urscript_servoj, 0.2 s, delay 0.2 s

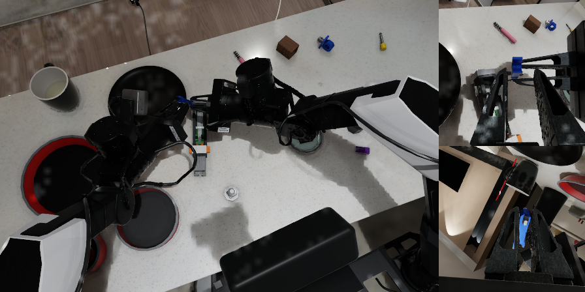R joints 33 114 -75 -26 6 138, 474 -19 139, 63 62 -46, -77 49 -41, 10. L joints -30 115 -70 -39 -20 -10, 471 11 159, 56 -78 -27, -64 -62 46, 23. Camera 186 51 718, 29 -13 -95, -41 -91 0
servoj([0.5833, 1.9871, -1.3077, -0.4503, 0.1114, 2.4130]) # right
rq_move(229) # right
servoj([-0.5186, 2.0140, -1.2269, -0.6891, -0.3576, -0.1800]) # left
rq_move(197) # left

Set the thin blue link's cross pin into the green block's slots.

rq_move(255) # right
servoj([-0.4939, 1.9446, -1.1269, -0.7249, -0.3707, -0.1775]) # left
rq_move(195) # left
